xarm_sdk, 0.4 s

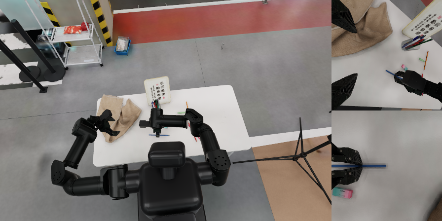R 413 44 15, 0 3 -100, 99 -15 0, 5. L 445 312 169, 22 -53 -82, -93 -38 0, 95. Camera -156 10 1437, 48 -3 -88, -11 -99 -2
right.set_servo_cartesian([412.9, 43.7, 14.6, -179.9, -2.0, 81.3])
right.set_gripper_position(48)
left.set_servo_cartesian([445.3, 312.2, 168.6, -179.7, -35.1, -67.9])
left.set_gripper_position(850)

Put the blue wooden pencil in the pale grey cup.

right.set_servo_cartesian([413.8, 41.8, 40.8, -180.6, -3.3, 80.9])
right.set_gripper_position(0)
left.set_servo_cartesian([445.4, 312.1, 168.7, -179.7, -35.1, -68.0])
